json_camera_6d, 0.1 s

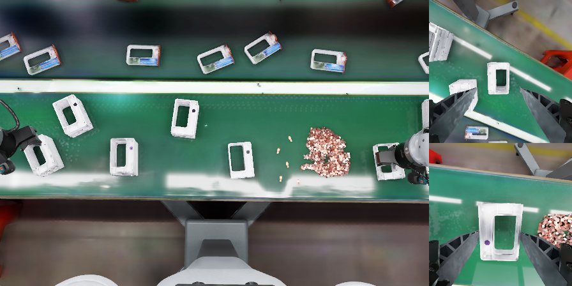R 476 47 958, 0 19 98, -100 7 -1, 64. L -477 17 876, 0 18 98, -88 46 -9, 81. Camera 1000, 0 -18 -98
{"right": {"position": [0.476, 0.047, 0.958], "rotation": [0.073, 0.980, -0.186, -0.997, 0.072, -0.014], "gripper": 0.064}, "left": {"position": [-0.477, 0.017, 0.876], "rotation": [0.467, 0.869, -0.162, -0.884, 0.459, -0.086], "gripper": 0.081}}

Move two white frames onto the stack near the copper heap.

{"right": {"position": [0.472, 0.046, 0.954], "rotation": [0.072, 0.980, -0.184, -0.997, 0.071, -0.014], "gripper": 0.052}, "left": {"position": [-0.477, 0.017, 0.876], "rotation": [0.467, 0.869, -0.162, -0.884, 0.459, -0.085], "gripper": 0.083}}
